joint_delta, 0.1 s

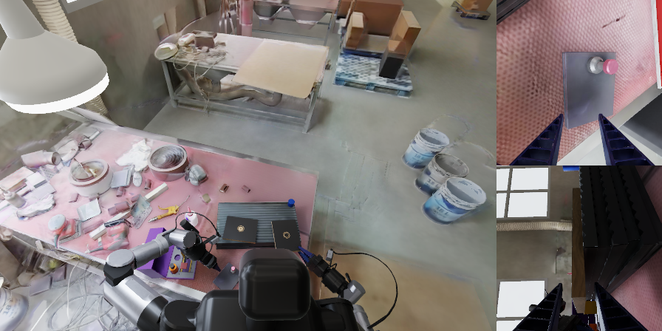R joints 4 -35 6 -71 -154 59 -130, 367 -244 102, 79 61 0, 0 0 -100, 37. L joints -59 72 -77 -99 113 52 101, 291 166 72, -14 -51 -85, -54 -68 50, 41. Camera -73 43 1234, 66 -3 -75, -2 -100 2

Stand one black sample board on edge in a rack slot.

R493502504498503489503499 L500500500500500500500501
